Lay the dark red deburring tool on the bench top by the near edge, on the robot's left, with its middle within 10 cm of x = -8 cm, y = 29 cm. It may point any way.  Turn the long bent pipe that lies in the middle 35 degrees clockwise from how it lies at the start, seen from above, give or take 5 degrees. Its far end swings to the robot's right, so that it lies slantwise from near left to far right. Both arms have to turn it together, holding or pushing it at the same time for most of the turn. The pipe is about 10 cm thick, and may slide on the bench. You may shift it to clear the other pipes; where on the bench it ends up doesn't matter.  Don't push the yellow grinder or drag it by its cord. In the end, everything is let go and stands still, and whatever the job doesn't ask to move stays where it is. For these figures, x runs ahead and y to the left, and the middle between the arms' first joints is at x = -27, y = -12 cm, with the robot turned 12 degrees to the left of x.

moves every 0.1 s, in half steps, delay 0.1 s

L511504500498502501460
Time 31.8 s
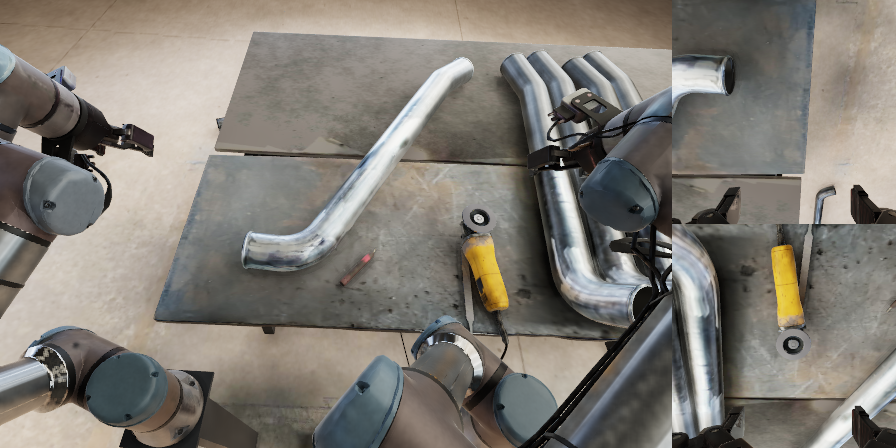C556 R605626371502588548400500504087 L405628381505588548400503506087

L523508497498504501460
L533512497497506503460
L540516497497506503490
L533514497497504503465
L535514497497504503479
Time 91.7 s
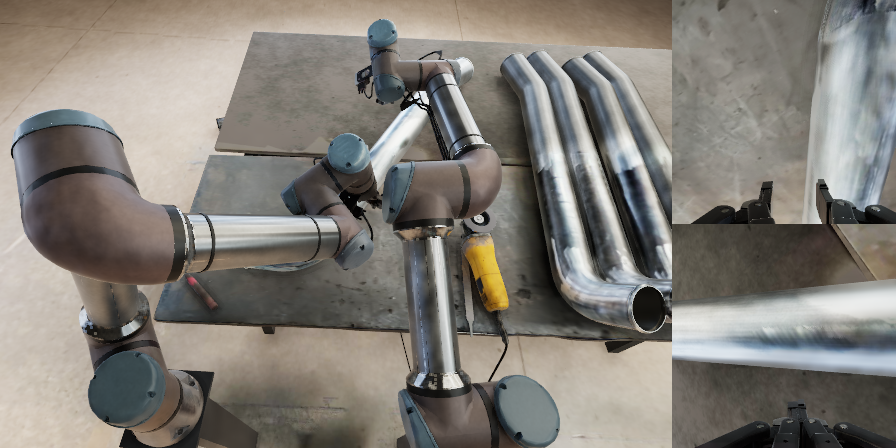C556 R550695514523591535451542424001 L526696407522591535415500552038

hold
hold
R500514500 L502512499500502500462
R497526499 L502524499500502500462
R497536499 L501534497501502502462
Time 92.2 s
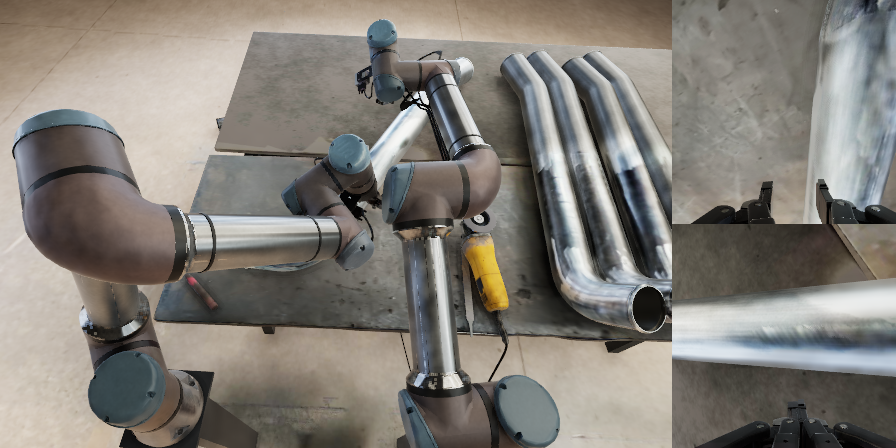C556 R550696514523591535451542424001 L527697407523591536415500553038

R497544499 L500544496
R499540498 L500538496501502502473
R499542498500498500500 L499540498500502500487
R499544498 L499542498
R501546497 L497546499
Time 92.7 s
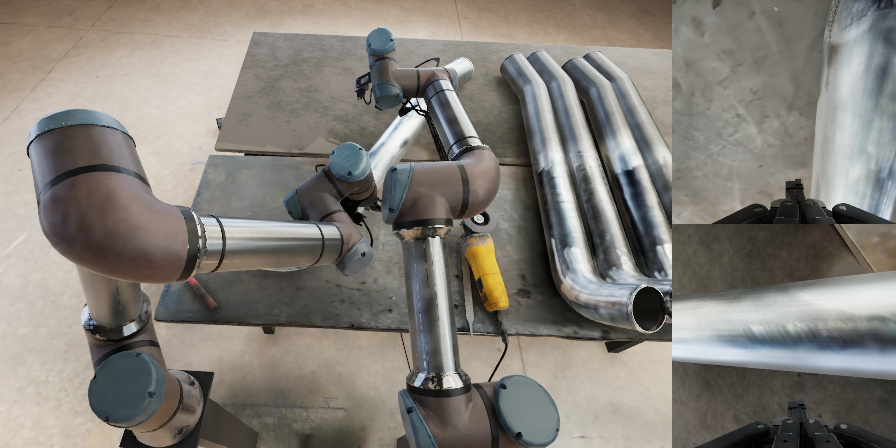C556 R550702514523591535452542423001 L527703407523591536416500554000

R501548497 L497548499
R502550499 L496550500
R502540499 L496540501
R504540499 L494540502
R507540495 L491540504
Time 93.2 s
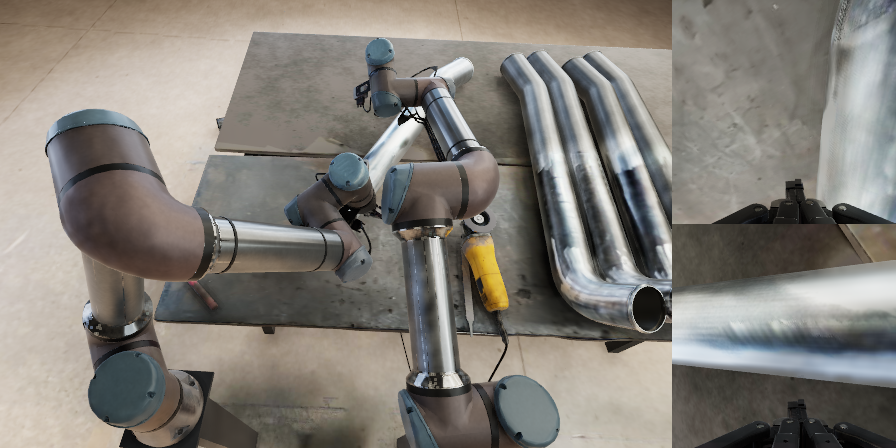C556 R550708513523591536452542423001 L527709406523591535416500554000

R509544494 L489542504
R509542494 L489542504
R512532493 L486532508
R514522492 L484522509
R515512490 L478512511501502502500
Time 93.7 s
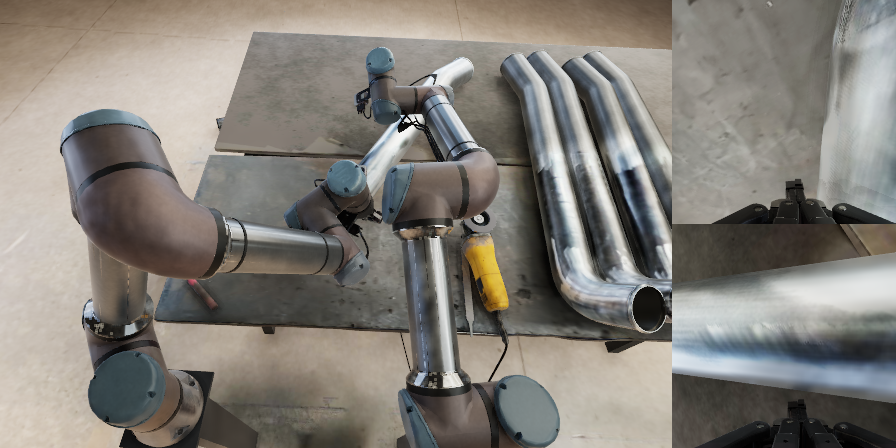C556 R551715512523591535452542423001 L526715407523591535416500554000

R515504490 L476506510
R510494492502502499500 L473504508
R504494494 L473502507499504503500
R500494494500506500500 L470500506500504504500
R496492495500506500500 L465500505500506504500
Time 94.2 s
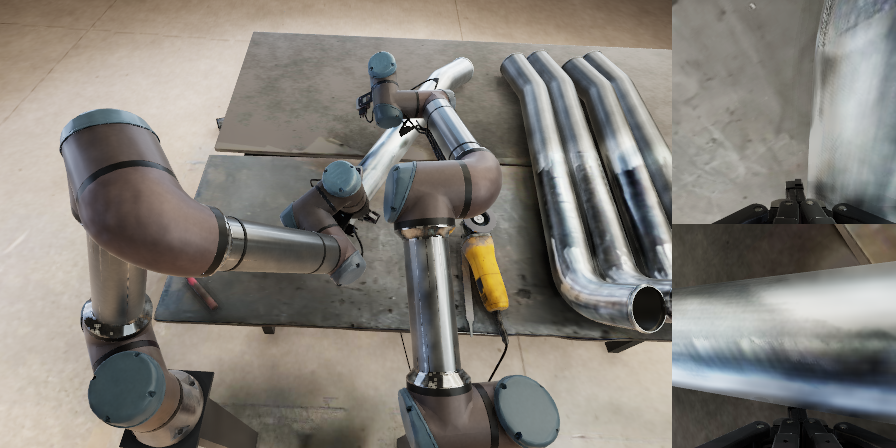C556 R553716511523591535452542423001 L523715408523591535417499555000

R491492495500508500500 L459500505500508506500
R489492494500510500500 L453500506500508506500
R491494495500508500500 L459500505501506504500
R493496494500508500500 L455500507501506504500
R493498494500510500500 L454500508502508506500
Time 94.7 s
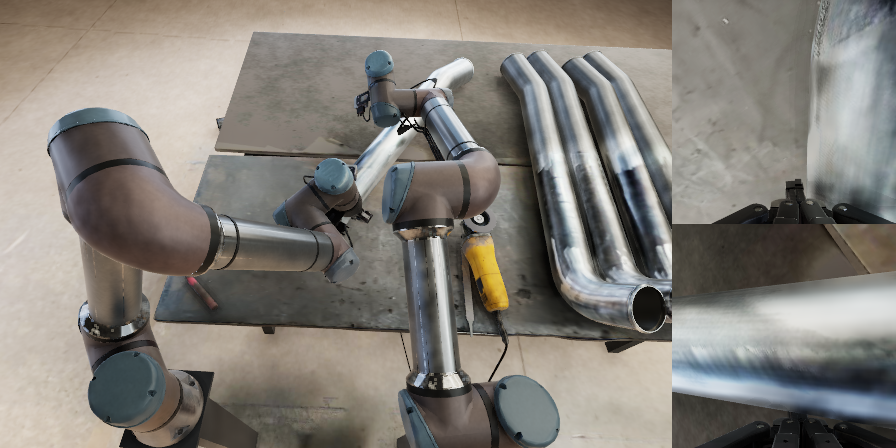C556 R551715510524591534449542425001 L518716409522591535419497559000

R493500494500510500500 L454500508500508506500
R493500492500510500500 L449500507500508506500
R493500492500510500500 L447500508500510506500
R493500492499510498500 L445500509500510506500
R493500494499510498500 L454500508501508504500
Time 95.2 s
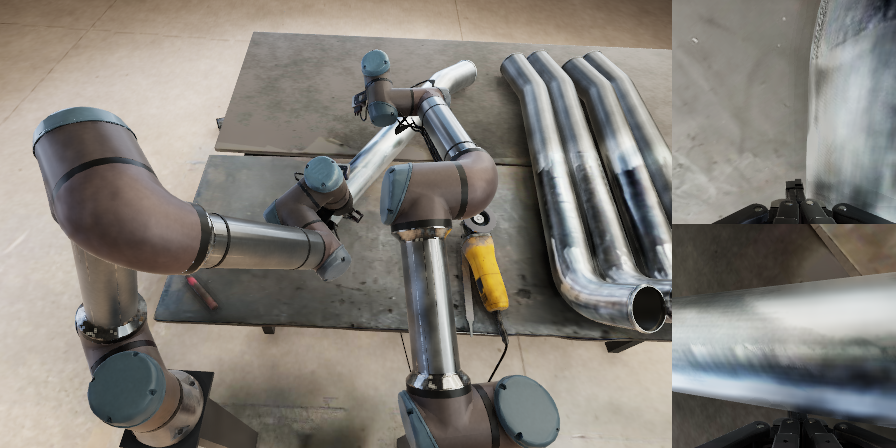C556 R550715510526591533445542428001 L512716410521592534422495562000

R493500492499510498500 L454500508501508504500
R493500492500510500500 L452500508501508504500
R493500492500510500500 L450500509502508506500
R493500492500510500500 L454500510502508506500
R493500492500510500500 L454500510500508506500
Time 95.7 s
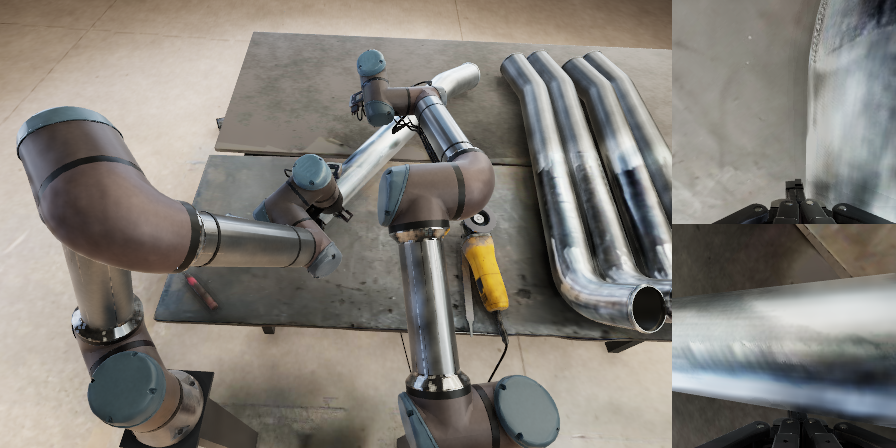C556 R548714509528591532442542431001 L505716411521592534425493566000

R493500492500510500500 L452500510500508506500
R493500492500510500500 L451500511500510504500
R494500491500510500500 L454500510501508504500
R494500491500510500500 L452500510501508504500
R494502491500510500500 L452500510501508504500
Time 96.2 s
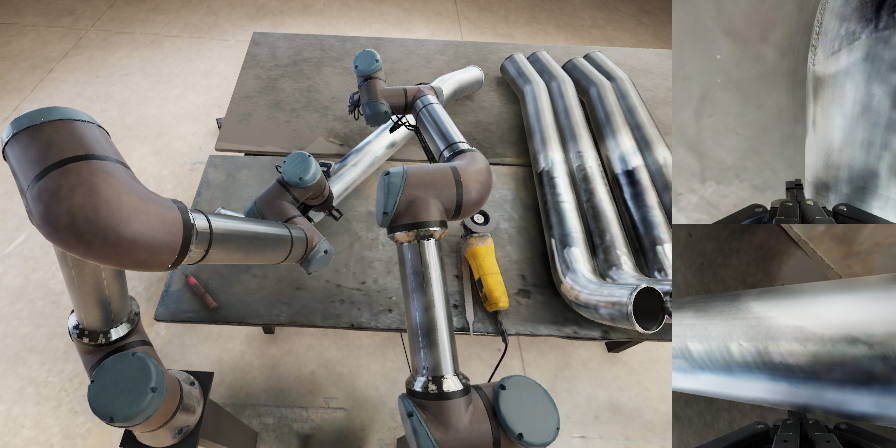C556 R547714508529591531438542434001 L499716412520592533429491570000

R494500490500512500500 L451500511501510504500
R494500491500510500500 L457498511501508504500
R494500491499510498500 L455498511501508504500
R494500491499510498500 L453498512501510504500
R492500490499512498500 L451500513501510504500
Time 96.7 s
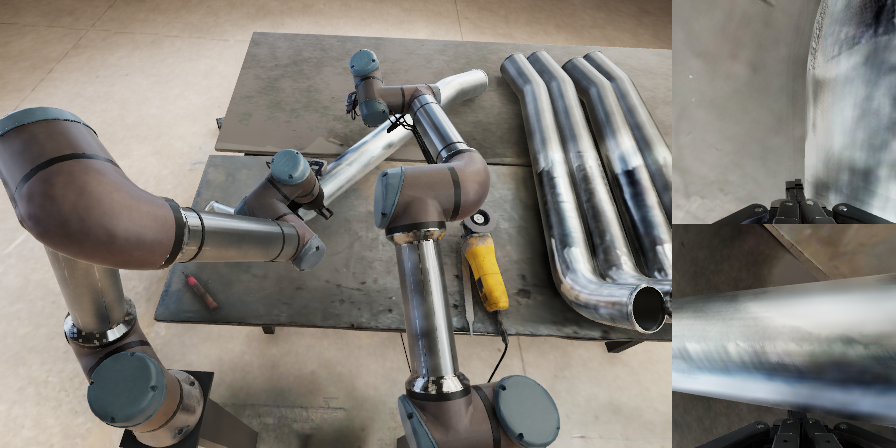C556 R546714506531591529435542437001 L493716414520592533432489573000

R494500491500510500500 L455500511501508504500
R494502490500510500500 L455500511501508504500
R494502490500510500500 L453500512501510504500
R494502490500512500500 L449500514501510504500
R494500490500510500500 L456500513501508504500
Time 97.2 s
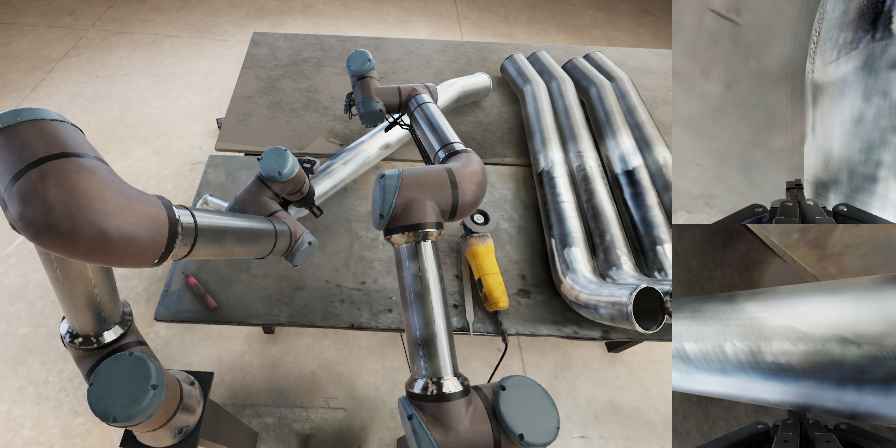C556 R545714505532590528432543440001 L487716415520592532437487576000

R494500490500510500500 L454500514501510504500
R494500490498510501500 L454500514501510504500
R493500488498512501500 L452500515501510504500
R494500490498510501500 L458500513501508504500
R494500490500512500500 L456500513501508502500
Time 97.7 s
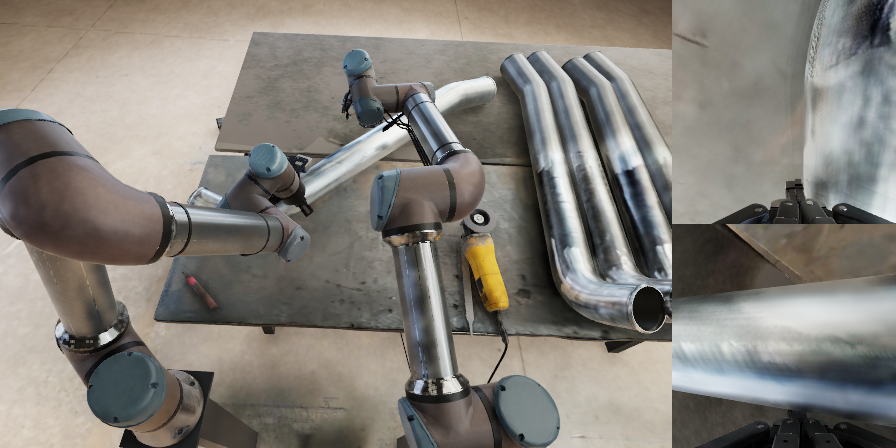C556 R543714504534591525429542444001 L481716417520593532441486580000

R493500488500512500500 L454500514501510502500
R493500488499512498500 L450500516501510502500
R493502488499510498500 L456500513501510502500
R493500488499510498500 L457500515501510502500
R493502488500512500500 L455498516501510504500
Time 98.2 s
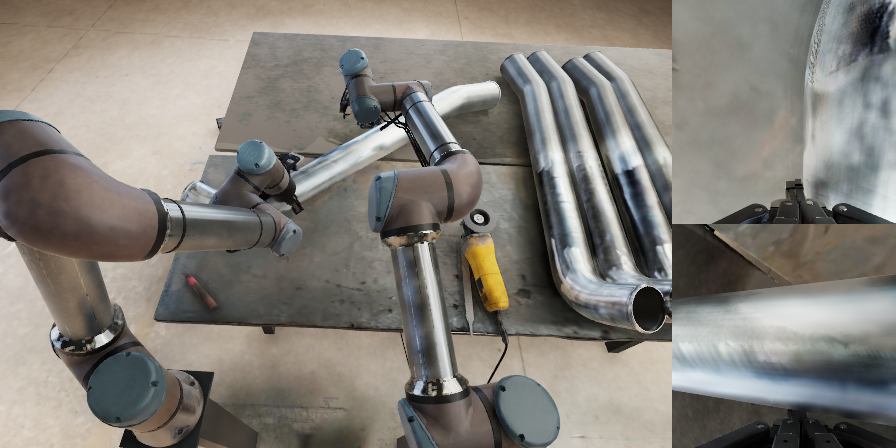C556 R542714502535591524426542448001 L475716419521593531446485582000

R492502486500512500500 L453498517501510504500
R495502487500512500500 L458500514501510502500
R494500485500512500500 L457500515501510502500
R494500485500512500500 L457498517503510501500
R494500485500512500500 L455498518503510501500
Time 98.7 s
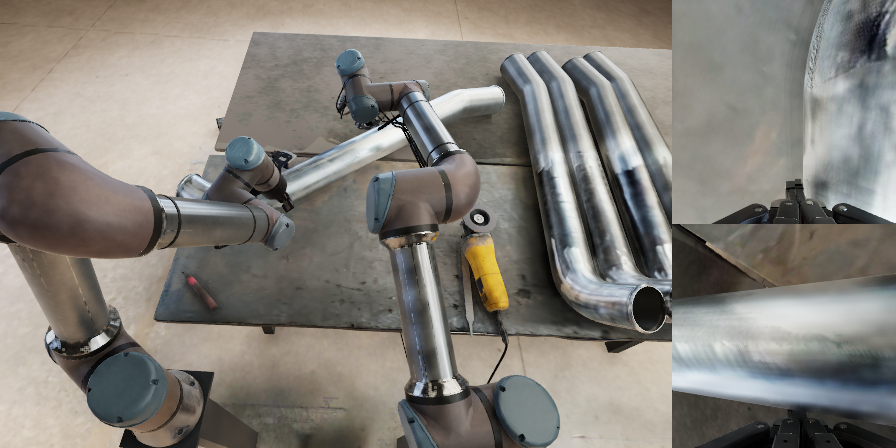C556 R541714501537591522423543453001 L469716421522593530450484585000

R494500485500510500500 L459500516503510501500
R494498485500510500500 L461500516501510502500
R495498487500510500500 L463500515501510502500
R495496487500510500500 L465500516501508502500
R495496487500508500500 L467500515501508502500
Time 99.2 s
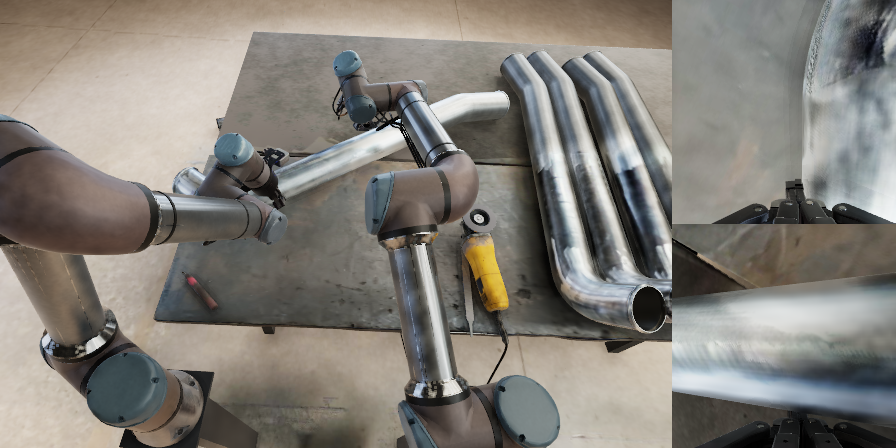C556 R540715499538591519420542457001 L464716424523593530455483588000

R494494490500508500500 L471500514500506500500
R494494491500508500500 L472502511500506500500
R496492491500506500500 L476502510
R497494493500506500500 L478502509500504500500
R497496493 L480500508500504500500
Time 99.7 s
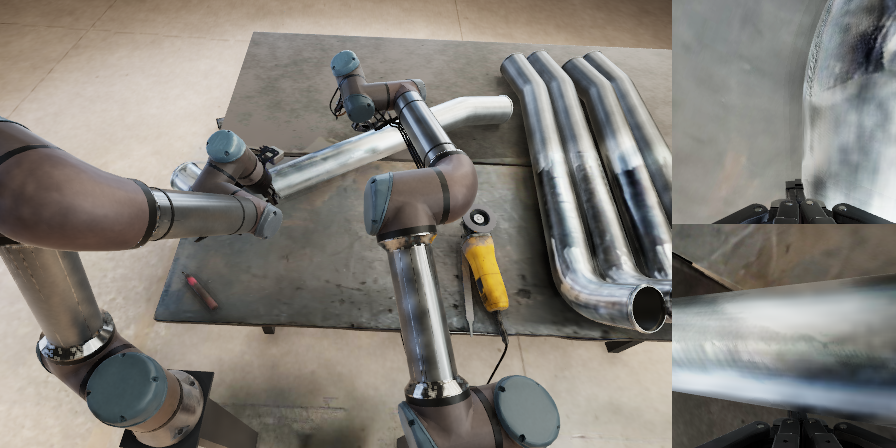C556 R539715497538591518419542460001 L460716425524593529458483589000

R497496493500506500500 L480500508
R497496493 L481500507501504502500
R497496493 L481500507
R498496494 L483502507501504502500
R498496494500504500500 L485502506
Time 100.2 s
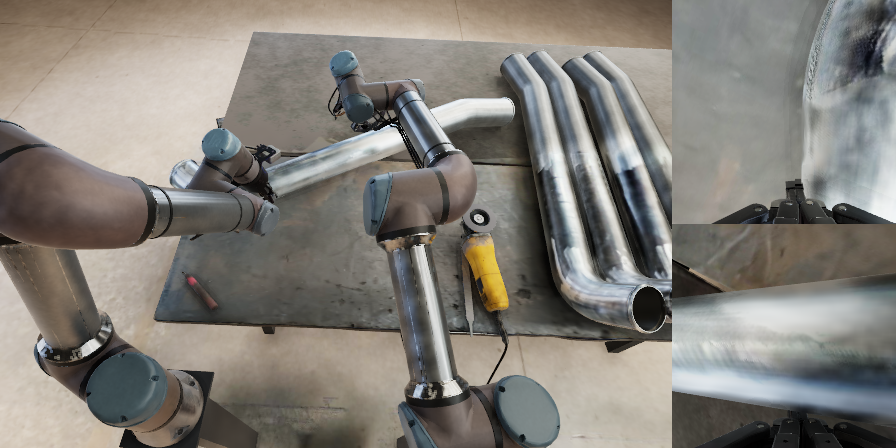C556 R539715496539591517418542462001 L458716426525592529460482590000

R498496494 L485502506
R498494494 L489502504
R498494494 L489500504498502501500
R499494496 L489500504
R499494496500502500500 L489500504
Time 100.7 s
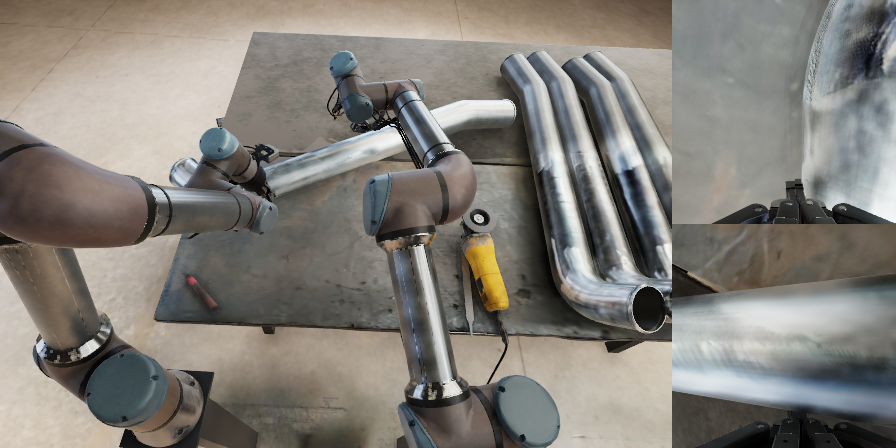C556 R539715496539591516417542463001 L457716427525593528462482591000

R499494496 L487500505
R500496494500504500500 L487500505500502500500
R498496494 L487502505
R498494494 L489502504
R499494496 L489502504
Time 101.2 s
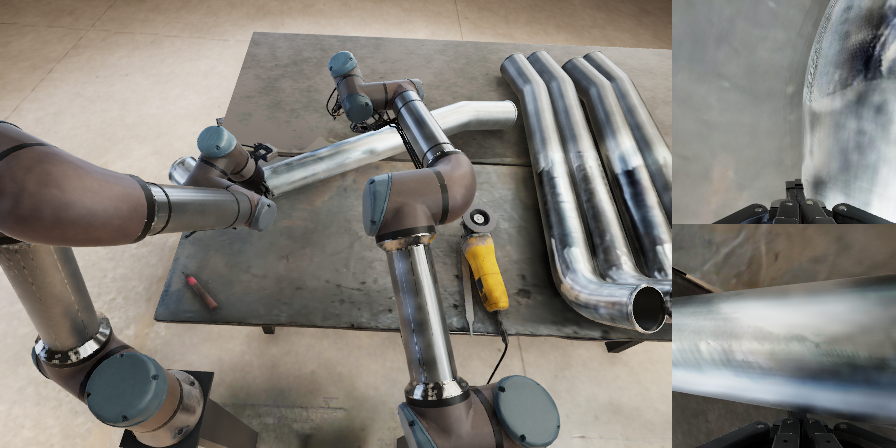C556 R538715495539591516417542464001 L456716427525593528463483591000

R499494496 L489500504500502500500
R499494496 L491500504
R499494498 L493500503
R501494497 L494500500
R501494497 L494500500
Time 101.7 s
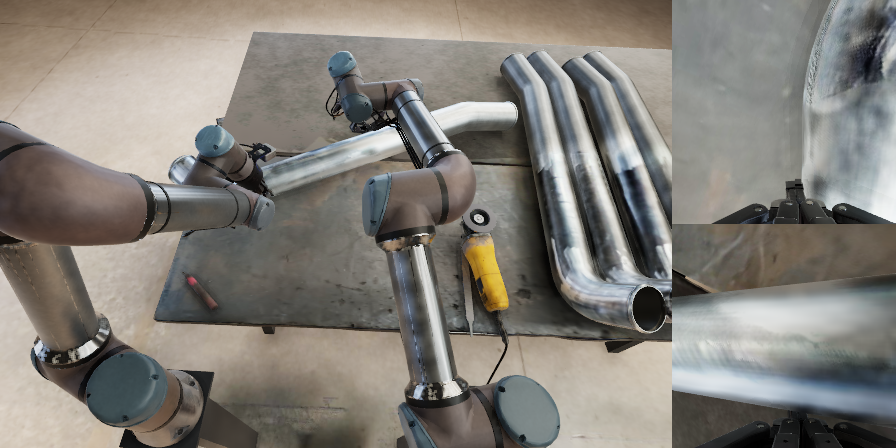C556 R538715495539591516417542464001 L455716428526593528464483592000

R501494497 L496500500
R499494498 L496500500
R500494500 L496500500
R500496500 L496500501
R497478508503500501500 L502488484
R493462516505500502500 L511474468
R492432518510498504500 L516442455
R492408518513496506500 L522414446
R497392503516492507500 L509390447
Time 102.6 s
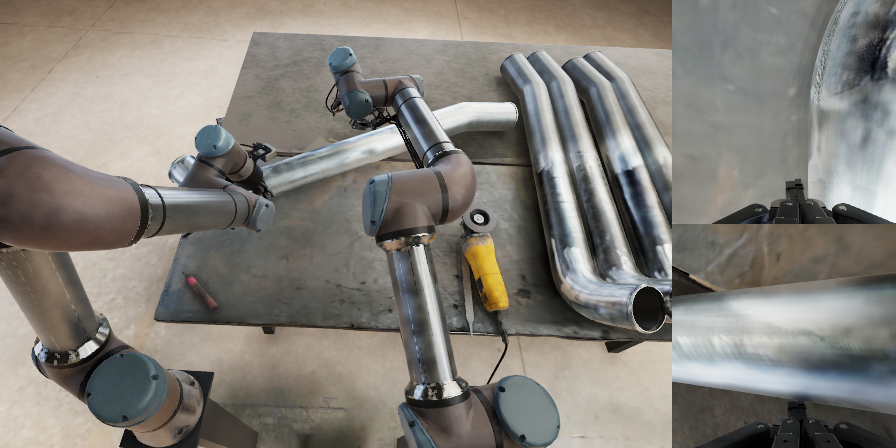C556 R538711496539591518417542465001 L456712424525593528464483592000

R501370493518492508500 L497374449
R512374471518490508500 L476368451
R520378453518492508500 L464366452
R529384437518492508500 L452366455
R532390425518492508500 L443366454
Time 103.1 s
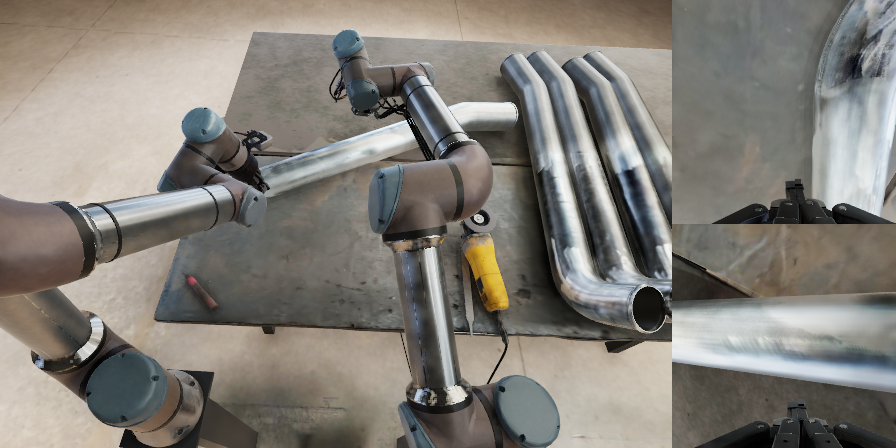C556 R539692494534590527417542465001 L455693417525593528464483592000

R536398417514494507500 L436370452
R538402412511494506500 L431370452
R536414417508496503500 L435384455
R534426424505498502500 L439396460
R525446445 L456426470
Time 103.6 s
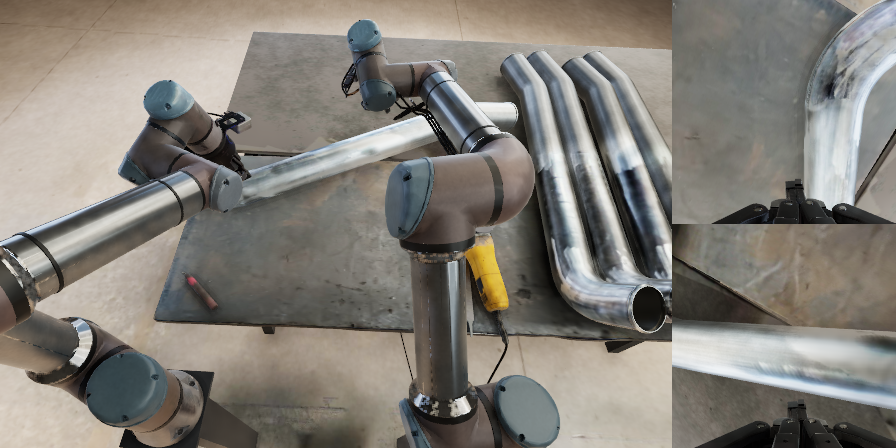C556 R544678481531589534416542465001 L445674411525593528464483592000

R516464464 L470452480
R509478479 L482472488
R504488490 L491486493
R502492495 L495494498
R501494497
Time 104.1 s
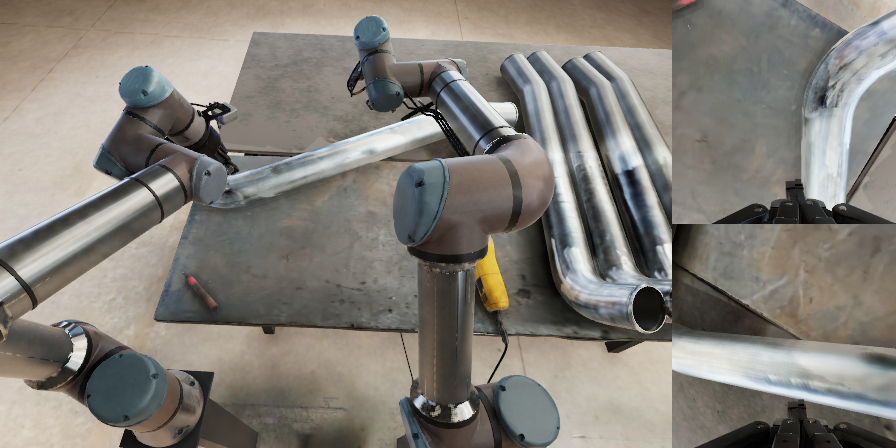C556 R546675477530589534416542465001 L442668408525593528464483592000

R501494497
R502496499
hold
hold
hold
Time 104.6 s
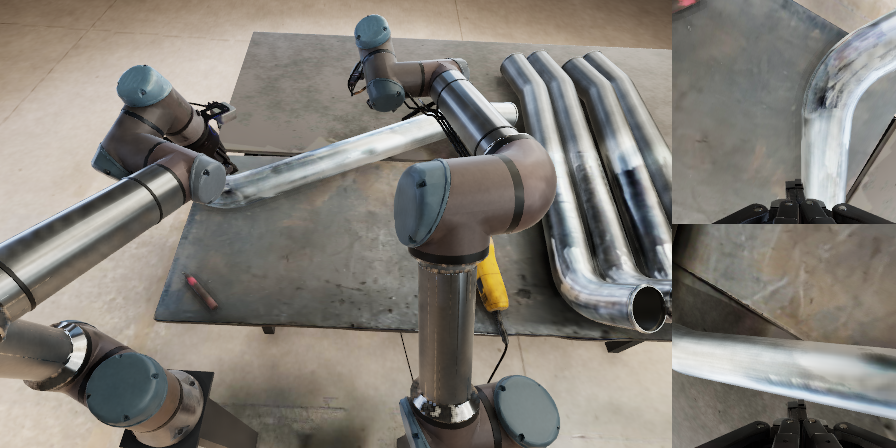C556 R546674477530589535416542465001 L441668408525593528464483592000

hold
hold
hold
hold
hold
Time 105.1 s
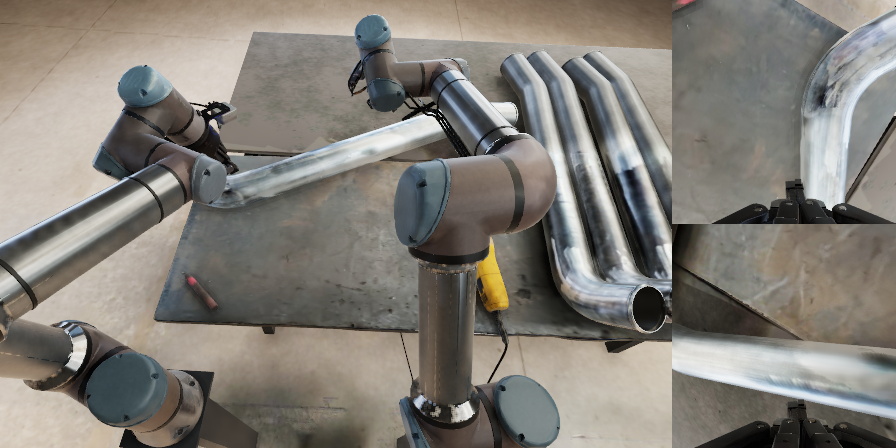C556 R546674477530589535416542465001 L442668408525593528464483592000

hold
hold
hold
hold
hold
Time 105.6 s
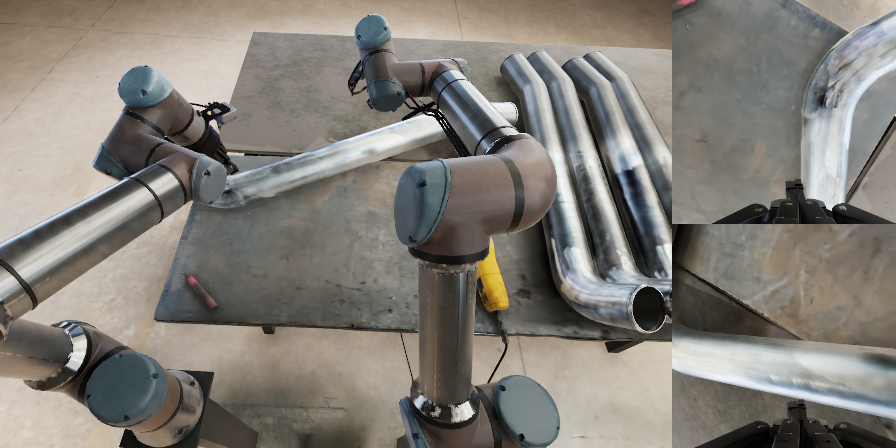C556 R546674477530589535416542465001 L442669408525593528464483592000

hold
hold
hold
hold
hold
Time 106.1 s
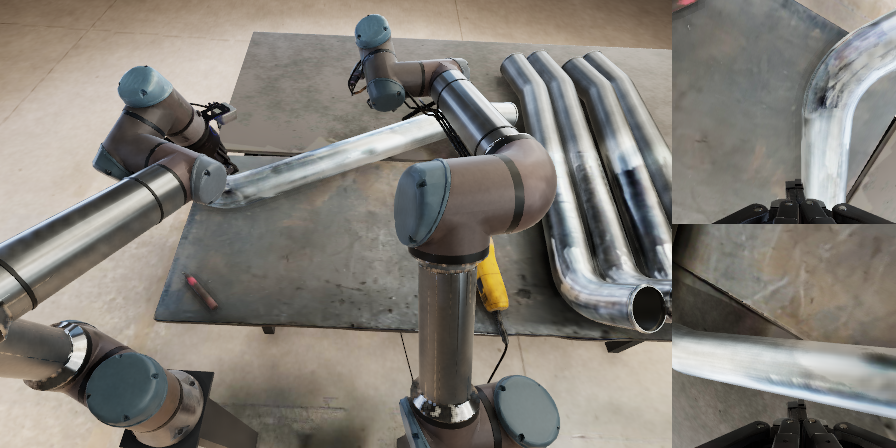C556 R546674477530589535416542465001 L442669408525593528464483592000

done
